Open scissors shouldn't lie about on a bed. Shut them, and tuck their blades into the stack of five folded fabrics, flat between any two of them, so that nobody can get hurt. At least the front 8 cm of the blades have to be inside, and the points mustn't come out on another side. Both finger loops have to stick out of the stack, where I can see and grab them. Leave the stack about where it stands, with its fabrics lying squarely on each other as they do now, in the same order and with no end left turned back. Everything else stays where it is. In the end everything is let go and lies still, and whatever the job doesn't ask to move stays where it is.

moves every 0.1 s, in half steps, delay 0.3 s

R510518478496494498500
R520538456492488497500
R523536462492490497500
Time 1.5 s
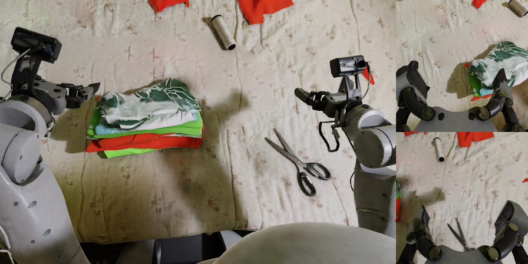C571 R605658331487558580598497519121e623650210 L458649323517559579597504477121e477646209

R523536462490490495500
R525540452490488495500
R526542451492488494500
R526544451490488495500
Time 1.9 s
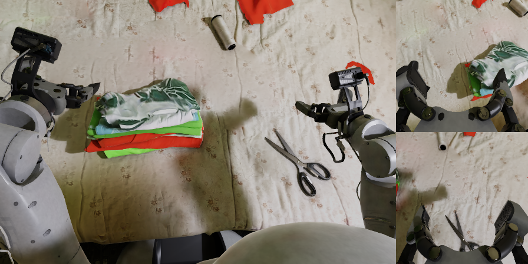C571 R607664324481562576596497526121e627648204 L458649323517559579597504477121e477646209

R527546448490486495500
R529546448489488494500
R528548447488488495500
R528548447488486495500
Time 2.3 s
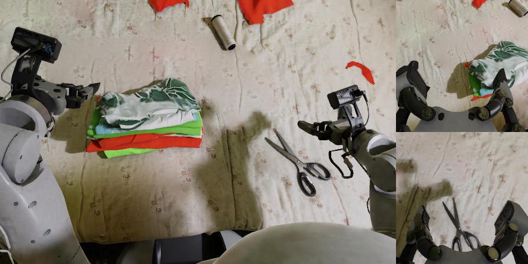C571 R611672314476567570593496536121e632645196 L458649323517559579597504477121e477646209

R529546448489488494500
R528546450490488495500
R527548445489486496500
R528546447488486495500
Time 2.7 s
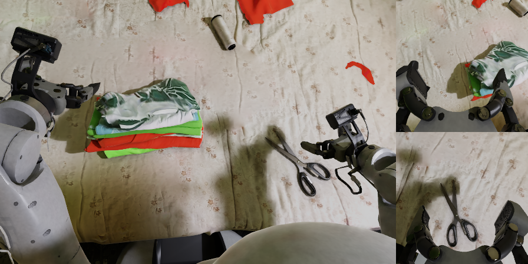C571 R616681304472573562589495546121e637640189 L458649323517559579597504477121e477646209

R527544448489486494500
R526544451490488495500
R526542454490490495500
R518528469493492495500
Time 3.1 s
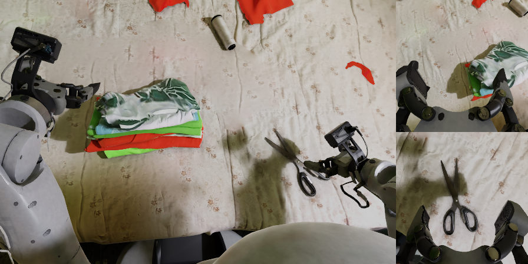C571 R621689294468578554583496555121e641636184 L458649323517559579597504477121e477646209

R513520475495494497500
R513518478496494498500
R515520477496494498500e529478496
R513516481496496498500e533476498
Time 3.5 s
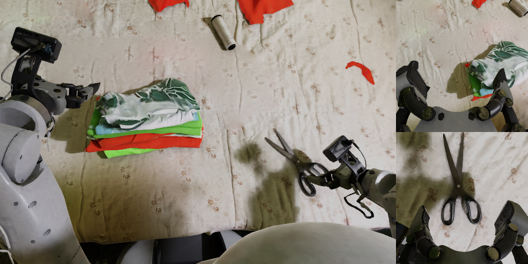C571 R624696286466582547579497561121e644632182 L458649323517559579597504477121e477646209

R508514482495496497500
R505512488
R506510489499496498500
R505510488e520484501
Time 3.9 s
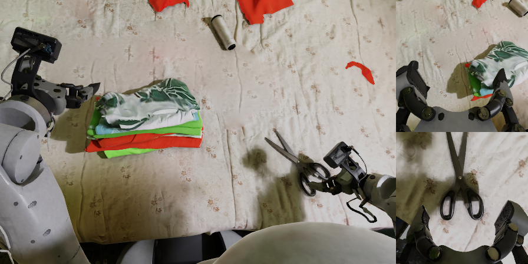C571 R627699282466583544577498564121e648629181 L458649323517559579597504477121e477646209

R506510489497498500500e523482502
R505510488
R503506495
R502502496
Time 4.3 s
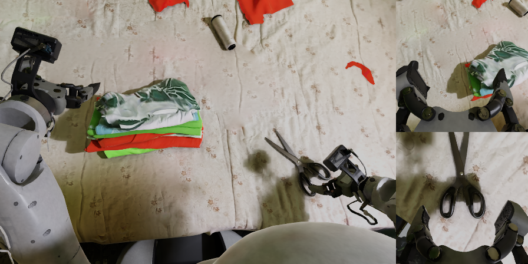C571 R628701281465584542576498565121e650627181 L458649323517559579597504477121e477646209

hold
hold
hold
hold
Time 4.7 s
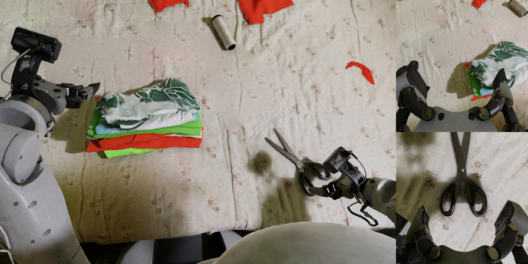C571 R628702279465584541575499566121e651626181 L458649323517559579597504477121e477646209

R500506500495498494500
R502512499490498488500
R497508503492500491500
R495506504492500494500
R498510501489500491500
R498510504489500491500
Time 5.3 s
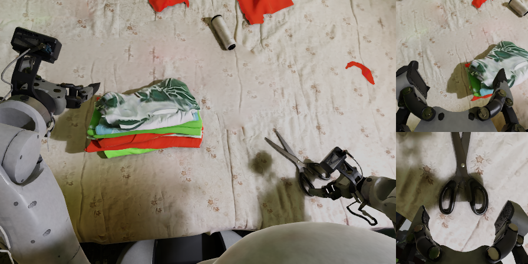C571 R629703279469588537575498566121e652627183 L458649323517559579597504477121e477646209

R497510503489500491500
R500512503489500491500
R500510503491498492500
R500510503489500491500
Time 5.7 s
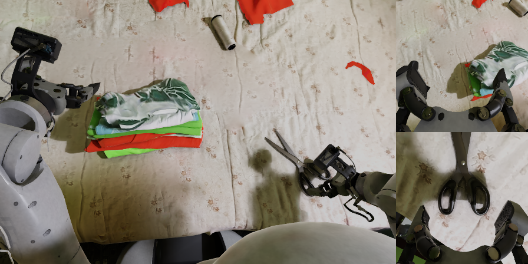C571 R629705278476592530575498566121e653629187 L458649323517559579597504477121e477646209

R498512501488500489500
R495510504491500492500
R498510504492500494500
R500512503493500492500
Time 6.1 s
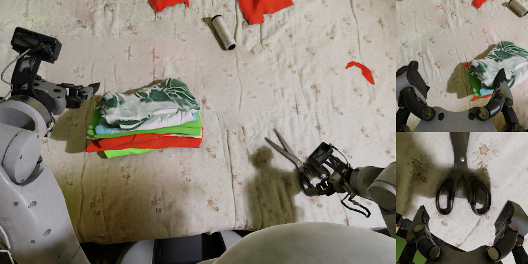C571 R629708278483596522575498567121e653631191 L458649323517559579597504477121e477646209

R498510501495500494500e513498521
R497512500e516494515
R501512502
R500512500
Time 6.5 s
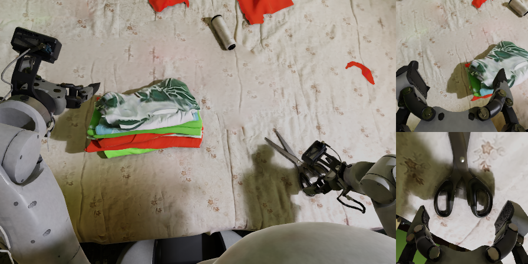C571 R629710279488598517575498567121e653633196 L458649323517559579597504477121e477646209

R500510500
R498510501
R498508501
R497506500e509494508
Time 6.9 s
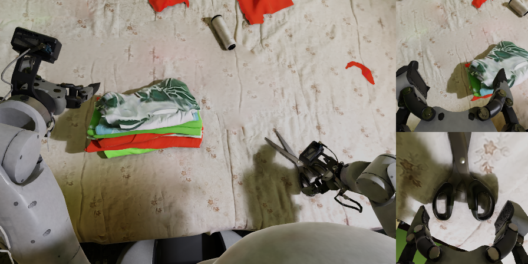C571 R629712279489598516574498567121e655632197 L458649323517559579597504477121e477646209

R497504500e511494506
R500504500
R498504501
R498506501
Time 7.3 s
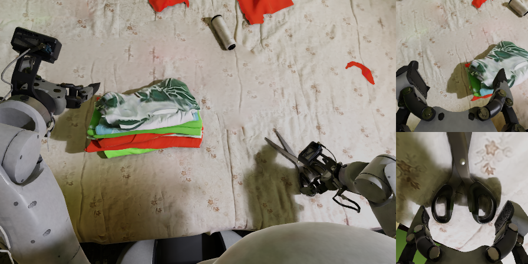C571 R629713279489598516574498567121e655632198 L458649323517559579597504477121e477646209

R500506500
R500506500
R500500500
hold
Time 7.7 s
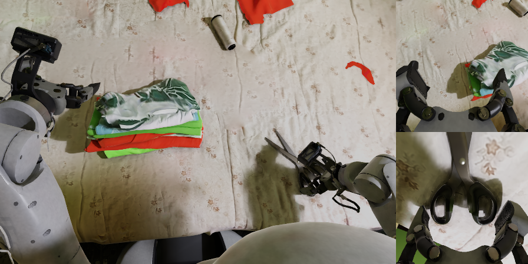C571 R629714279489598516574498567122e656632198 L458649323517559579597504477121e477646209

R500498500
hold
R500494500500498500460
R502488499500498500460
R507492502500500497460
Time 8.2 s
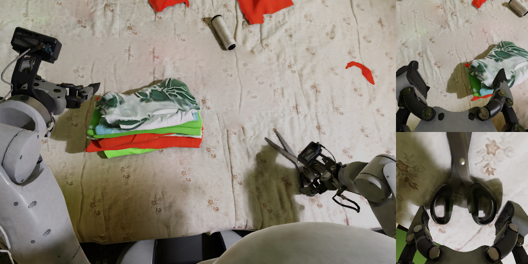C571 R629714279488598516574498567122e656632198 L458649323517559579597504477121e477646209

R507500499499500498460
R507504496499502498460
R507504496499502498460
R506504498499502498460
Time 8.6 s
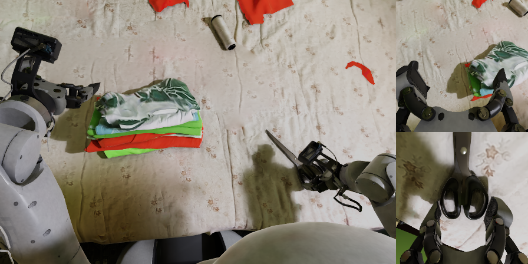C571 R628712279487598516573498568082e656631198 L458649323517559579597504477121e477646209

R506504498
R506504498
R506504498
R506504498
R506504498
R495484504499508498490
R485464510499514498490
R459458530501518502490
R446464541501522502490e486522539
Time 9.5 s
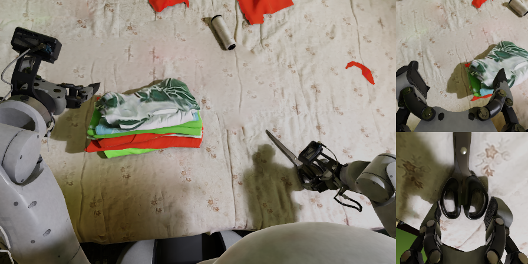C571 R629712279488598516574498567082e656632199 L458649323517559579597504477121e477646209

R452476533503516503490e499510538
R452484533501512502490
R448490537500520500490
R433488547501522502490
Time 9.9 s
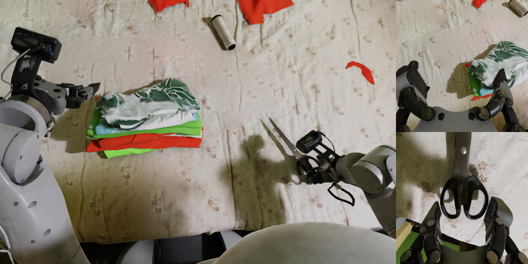C571 R622705283491598517583498556082e653635203 L458649323517559579597504477121e477646209

R454492529501512502490e497508542
R452492530503514503490e502502546
R455492536502520499490
R438490545501522502490
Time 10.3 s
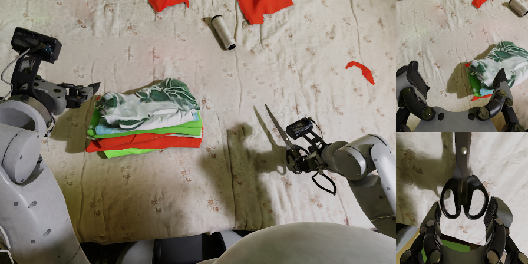C571 R612703290494598518589498545081e648640210 L458649323517559579597504477121e477646209

R431492546500524503490
R430494544500528503490e461514565
R442494534500522503490e480502557
R452498536501522502490
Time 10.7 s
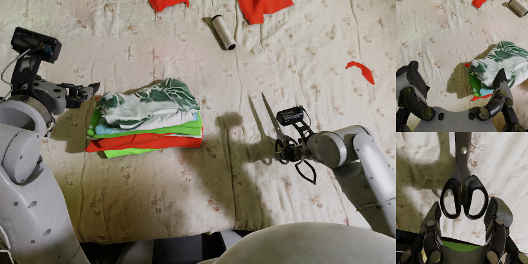C571 R603702297497598519595497530081e644643219 L458649323517559579597504477121e477646209

R447504540500532500490
R436506539501536502490e464498565
R440504541502536499490
R440504541500536500490
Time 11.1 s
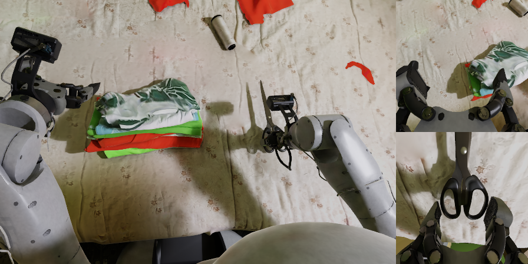C571 R592702305500598519599498510081e637645230 L458649323517559579597504477121e477646209

R439504539501534502490
R440504541501534502490
R439504537500534503490
R456500522500520503490
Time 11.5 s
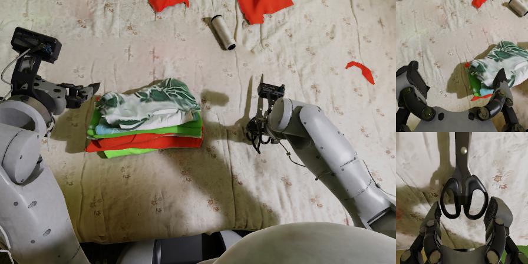C571 R581704313506598518598497482081e628644241 L458649323517559579597504477121e477646209

R457506511495518504490
R465510514497522500490
R458510512497520503490
R461512507497512505490
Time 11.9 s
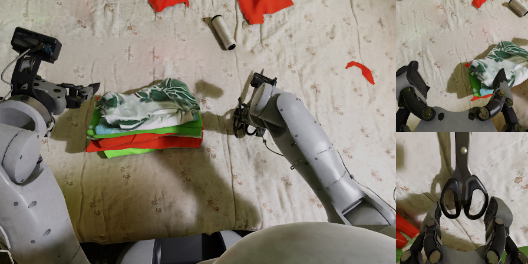C571 R572705320509598519593498463081e613645244 L458649323517559579597504477121e477646209

R474514507498508504490
R481510508500506503490e449494493
R484508506500506500490e448492492
R480506499
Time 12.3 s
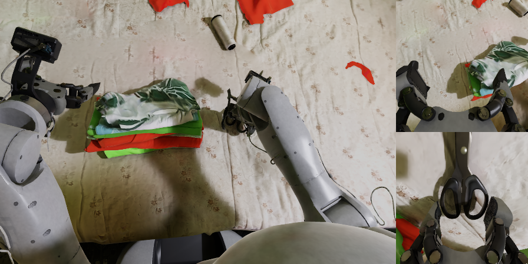C571 R567708322511598516588497453081e600645244 L458649323517559579597504477121e477646209

R486508499
R491510502500502503490
R493510504e462492493
R494506502e460492490
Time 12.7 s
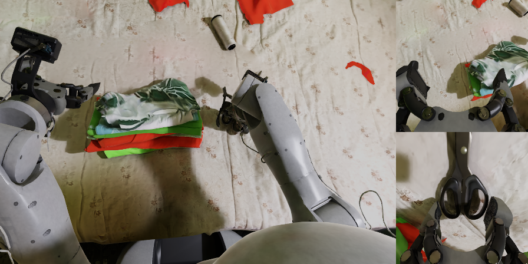C571 R565710324512598516587497450081e592644243 L458649323517559579597504477121e477646209

R485504495
R492502497
hold
R497500500
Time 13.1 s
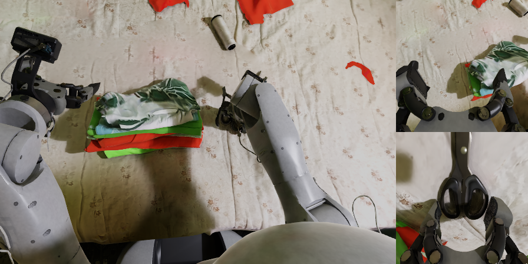C571 R565711324512598516586498449081e588643242 L458649323517559579597504477121e477646209

R497500500
R497500500
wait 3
R501490502502498499540
R504480502504494499540
R513466502508488501534 L530504501494508502500
R523460502510486499514e505512469 L559508502491516505500e480496499
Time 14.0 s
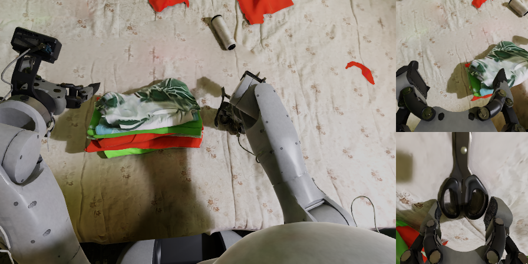C571 R564711324511598516586498449084e588643241 L458649323517559579597504477121e477646209

R523466502509488498500e498508473 L562502505493514504500e473496497
R521470497510488502500 L561506500491514505500
R530468495513482502500 L568510499490518506500
R540468495513480500500 L574508503490520506500
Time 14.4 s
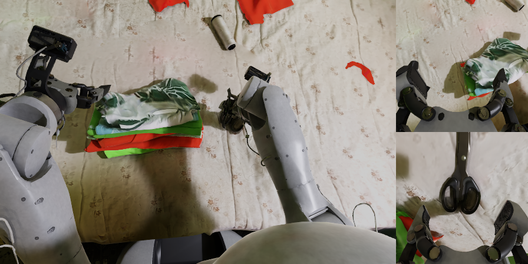C571 R567705325510597522590500457120e589645237 L464650324520562575596504471121e476646210

R543474492514482498500 L572506504490518506500e463490516
R545478491514482498500 L575506504490518506500e455488518
R548482488513480500500 L572508501490520506500
R533490493509488498500 L547504502494514502500
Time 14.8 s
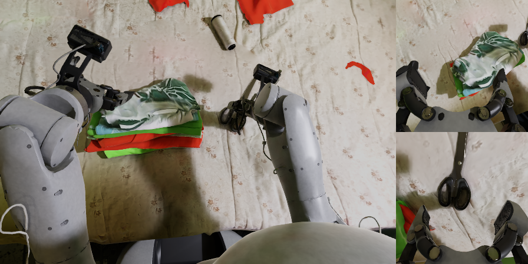C571 R572698324505595532595505470120e594648231 L478653324526569567591505460121e473645212

R538490491509490498500 L547504502493512504500e466486522
R539484490513482500500 L562510502490516506500e456482532
R552482490514480498500 L572510501489520509500
R536490490509488498500 L547506502494512505500
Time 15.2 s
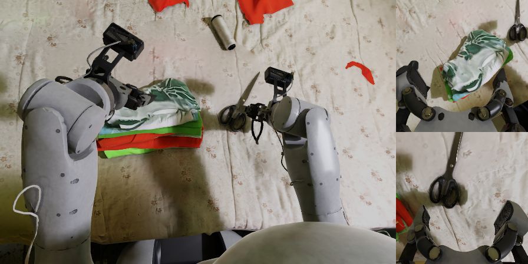C571 R579694323501592540598507482120e601650224 L490654324531574560586504450121e468643216

R536488490509490498500e522502473 L548502504494512502500e475484532
R539484490511482501500e532500467 L561508503491514505500e471478546
R549482490513482500500 L571508503491518508500
R538490491507490496500 L545504501493512504500
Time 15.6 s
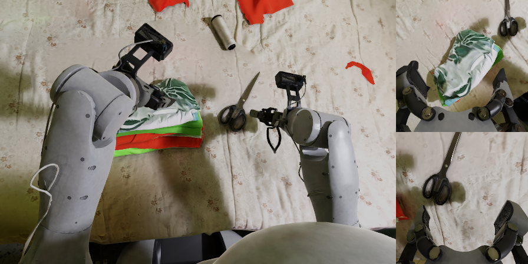C571 R587691321496588548600508495120e609651218 L502656324534579551580504441121e464641223

R535488491509488498500 L548502504494508502500e489482539
R538482491513482500500 L561508503493508504500e489478549
R553482488513482497500 L572508501492512507500
R536490490507488499500 L545504501495508504500
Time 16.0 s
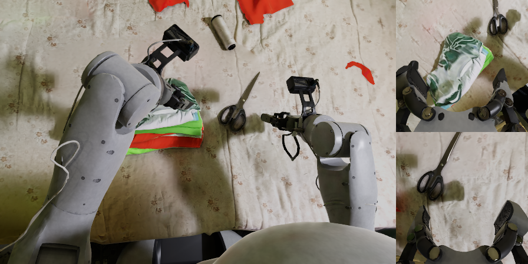C571 R593688319489584553599508507120e615651212 L514657324536583543575502434121e462638231

R538490491509490498500 L548502501497504503500e502482536
R540482492511482498500e554484474 L559508502494500505500e505478546
R551482488511480498500e560480472 L574508500495502507500
R538490491507488496500 L548504501
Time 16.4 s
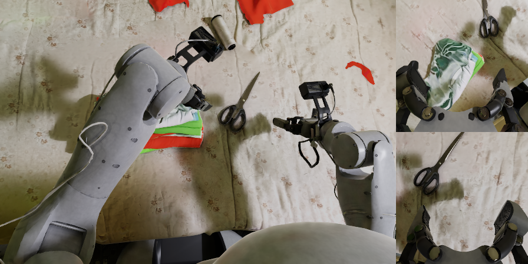C571 R600685318483579559598508519120e623649207 L525658324536585538571501430121e463635239

R535490491509490498500 L548504498497498503500e510482533
R538482491513482500500 L557508501495494504500e517478544
R553482488513480497500 L572506501497498505500
R536490493507490496500 L547504502
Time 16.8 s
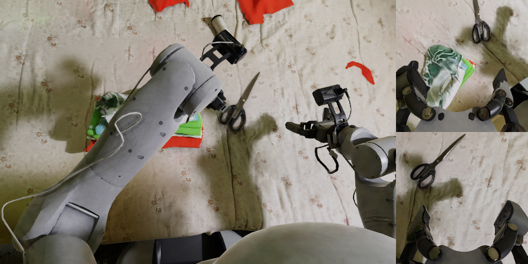C571 R607682316476574562595506531120e631647203 L537660324533588535572500430121e467633247

R533492493506492498500 L544514499497498503500
R532486491510484499500 L552526503495492504500e525480532
R538490491509486498500 L557524499497496503500e520476536
R529496494504492499500 L539534506500496506500
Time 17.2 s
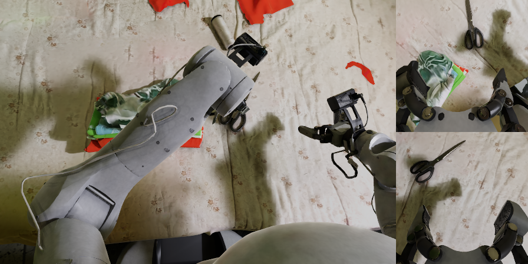C571 R614678315468569565591502542120e637643199 L548662324530589534574501433121e472630253

R522496495504494499500 L538552504495492504500
R515496495 L531546500497494503500
R507500496 L521550500497492503500e516496507
L520564501497490503500e518498506
